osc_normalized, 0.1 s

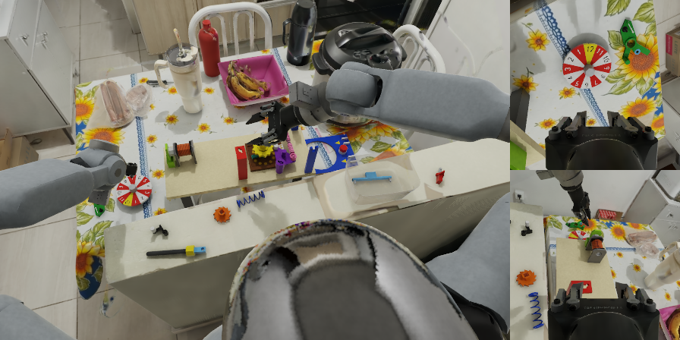R 520 -67 344, 37 61 -70, 93 -20 32, 52. L 621 287 166, 55 4 -83, 35 90 27, 34. Camera 4 48 1019, 51 -13 -85, -25 -97 0

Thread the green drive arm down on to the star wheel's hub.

[0.000, 0.000, 0.000, 0.000, 0.000, 0.000, -0.02, 0.002, 0.052, -0.059, -0.023, -0.022, 0.150, 0.35]
